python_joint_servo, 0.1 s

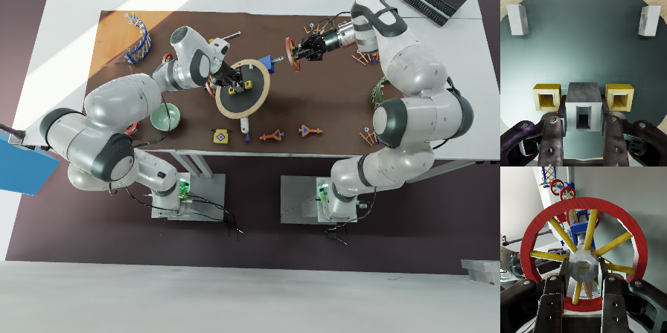R joints -1 -4 4 -126 64 104 -18, 489 -157 254, -8 88 -47, -16 -48 -86, 32. L joints -26 -19 -10 -144 -40 138 -11, 386 84 181, 5 -48 -87, 8 -87 49, 33. Camera -219 11 1142, 25 1 -97, 3 -100 0
right.servo_j([-0.021, -0.066, 0.065, -2.191, 1.125, 1.810, -0.312])
right.gripper.move(0.032)
left.servo_j([-0.459, -0.337, -0.182, -2.505, -0.704, 2.403, -0.184])
left.gripper.move(0.033)

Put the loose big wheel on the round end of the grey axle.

right.servo_j([-0.013, -0.049, 0.068, -2.180, 1.133, 1.809, -0.325])
right.gripper.move(0.000)
left.gripper.move(0.000)
